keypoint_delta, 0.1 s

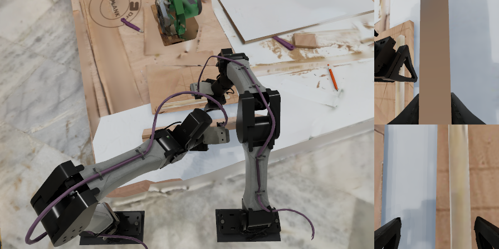R 61 788 435, -48 87 -10, -18 2 98, 69. L 62 699 283, 47 72 51, 12 51 -85, 22. Camera 829, -1 92 40, 100 1 0

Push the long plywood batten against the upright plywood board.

R498509500496499507500498499 L500499500501487520506509483
